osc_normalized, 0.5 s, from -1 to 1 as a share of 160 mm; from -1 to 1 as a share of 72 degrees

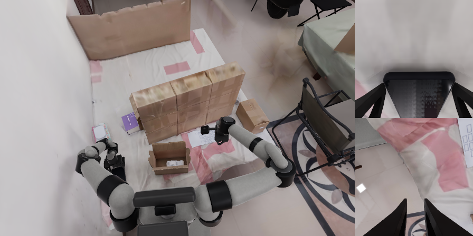R 334 -291 241, -18 3 -98, 96 -22 -18, 21. L 311 327 19, -29 -5 -96, 19 -98 -1, 78. Camera -116 -43 1228, 54 -3 -84, -9 -100 -2

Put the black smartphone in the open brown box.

[0.000, 0.000, 0.000, 0.000, 0.000, 0.000, 0.55, -0.006, -0.039, 0.133, 0.000, 0.001, -0.005, -0.11]
